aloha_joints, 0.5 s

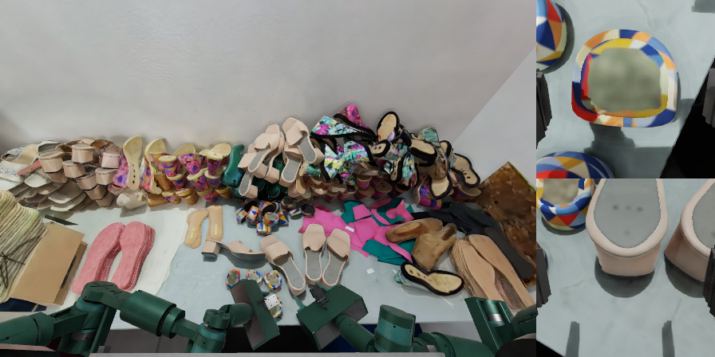R joints -96 79 23 -119 -31 81 51, 216 -122 101, 54 31 -79, 49 -87 -1, 70. L joints 62 94 2 -89 -9 75 -48, 188 -10 56, 21 -38 -90, -89 -46 -2, 70. Torso joints 19. Base. Camera 60 -1 836, 64 0 -77, 0 -100 0
[1.077, 1.642, 0.027, -1.562, -0.153, 1.301, -0.839, 0.87, -1.674, 1.381, 0.406, -2.074, -0.540, 1.420, 0.897, 0.88, 0.019, 0.000, 0.000, 0.000]

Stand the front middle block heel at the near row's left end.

[1.069, 1.640, 0.014, -1.616, -0.161, 1.357, -0.835, 0.87, -1.674, 1.381, 0.406, -2.074, -0.540, 1.420, 0.897, 0.87, 0.019, 0.000, 0.000, 0.000]
